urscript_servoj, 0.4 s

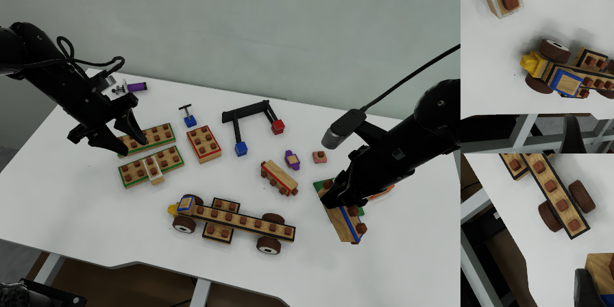R joints 15 95 -59 28 61 -58, 266 -146 219, -8 40 -91, 81 -51 -29, 31. L joints 9 97 -61 -33 65 2, 300 228 213, -1 -51 -86, 37 -80 47, 38. Camera 21 -22 643, 56 12 -82, 21 -98 0
servoj([0.2540, 1.6643, -1.0373, 0.4920, 1.0563, -1.0045]) # right
rq_move(175) # right
servoj([0.1653, 1.7016, -1.0591, -0.5833, 1.1412, 0.0299]) # left
rq_move(159) # left

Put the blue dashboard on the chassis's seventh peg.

servoj([0.4499, 1.7101, -1.1112, 0.3356, 1.0149, -1.0949]) # right
rq_move(255) # right
servoj([0.3856, 1.6611, -0.9762, -0.7885, 1.1260, 0.1978]) # left
rq_move(161) # left
